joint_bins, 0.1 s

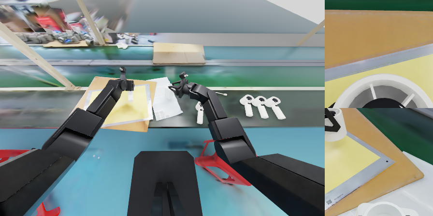R joints -22 9 11 -75 -17 47 23, 625 -37 143, 54 79 -29, 83 -56 1, 28. L joints 27 -25 -29 75 34 12 -45, 687 254 87, 70 -8 -71, -10 -99 1, 58. Torso joints 57. Base. Camera 217 25 571, 50 -1 -87, -1 -100 1

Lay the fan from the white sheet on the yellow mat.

128 128 128 128 128 128 128 0 128 128 128 128 128 128 128 43 128 128 128 128
